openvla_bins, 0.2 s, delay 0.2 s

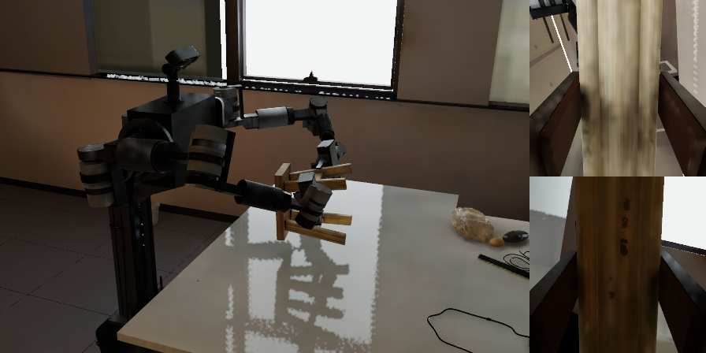R 156 30 1788, 15 -31 94, -21 -94 -27, 35. L 189 -11 1904, -35 33 -88, 20 94 28, 35. Camera 910, 0 -94 -34

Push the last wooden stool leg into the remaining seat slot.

135 129 128 141 106 179 0 133 128 127 141 106 179 0
